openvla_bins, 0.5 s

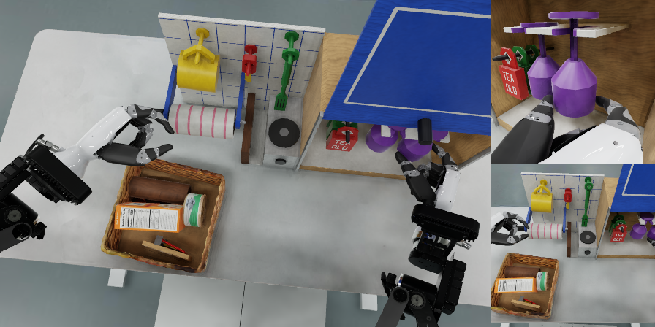R 302 -26 677, -44 -84 33, 90 -41 16, 47, tips -3 133 204, -1 183 211, -20 118 166, -41 124 160, -62 131 156. L -119 -39 591, 98 10 18, 9 -99 4, 17, tips 13 124 200, 15 161 215, 27 115 170, 49 119 164, 70 124 158. Camera 757, 1 -32 -95

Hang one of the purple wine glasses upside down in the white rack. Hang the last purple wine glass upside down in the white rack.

129 120 130 128 128 128 0 128 128 128 128 128 128 128 128 128 128 128 128 128 128 128 128 128 128 128 128 128 60 128 128 128 128 128 128 128 128 128 128 128 128 128 128 128
